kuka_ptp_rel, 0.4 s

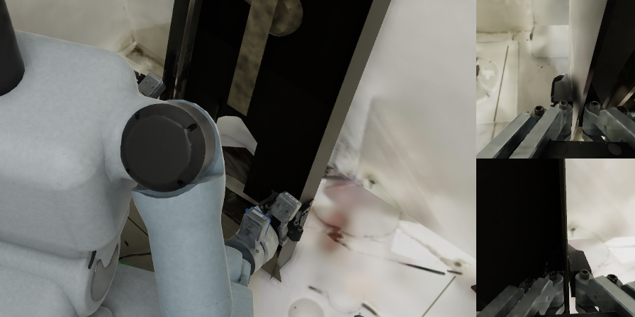R joints -111 70 22 106 23 17 34, 274 -369 196, 83 -40 -40, -42 -91 3, 4. L joints 47 -60 34 -104 -59 31 -45, 417 -25 185, 60 -30 -75, -42 -91 2, 4. Camera -420 -401 1423, 52 14 -84, 26 -97 0

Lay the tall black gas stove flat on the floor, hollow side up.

R: PTP_REL {A1 -2.09, A2 -0.28, A3 0.47, A4 4.13, A5 -4.19, A6 -1.24, A7 3.06}
R: GRIP(0.0)
L: PTP_REL {A1 -1.38, A2 2.74, A3 2.12, A4 -1.73, A5 -1.41, A6 -5.55, A7 1.74}
L: GRIP(0.0)
